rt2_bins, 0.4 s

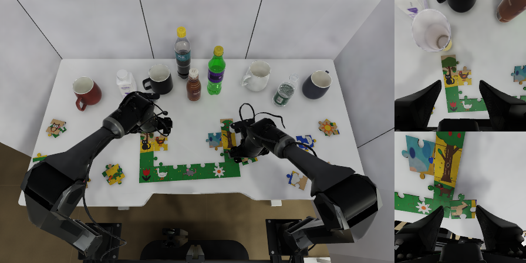R 253 -185 46, 1 0 -100, 28 -96 0, 69. L 334 134 94, 15 -1 -99, -3 -100 0, 81. Camera 0 -8 850, 39 -1 -92, -1 -100 0

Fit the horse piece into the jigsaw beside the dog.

0 130 149 129 129 128 188 93 140 136 141 128 111 119 31
